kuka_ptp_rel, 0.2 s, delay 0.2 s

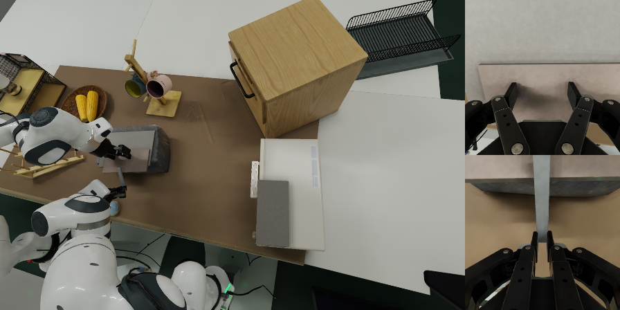R joints 95 -14 -38 -144 -46 142 83, 305 25 98, 44 8 -90, 18 -98 0, 14. L joints -53 0 12 -120 -1 120 -49, 430 53 137, 1 -1 -100, 19 -98 1, 71. Camera 255 -583 921, 30 20 -93, 20 -97 -15

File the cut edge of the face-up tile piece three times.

R: PTP_REL {A1 -2.72, A2 -2.97, A3 -0.11, A4 -1.72, A5 1.16, A6 -1.18, A7 -3.62}
R: GRIP(0.0)
L: GRIP(70.4)
